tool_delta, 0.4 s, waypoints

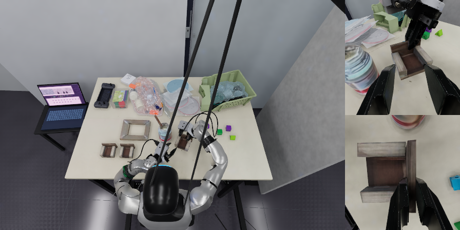R 72 920 455, -36 92 14, 37 0 93, 9. L -12 871 375, 66 29 69, 72 0 -69, 37. Camera 1034, -1 84 55, 100 1 0

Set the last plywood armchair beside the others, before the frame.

R539499473488504523496 L500499500501500499501
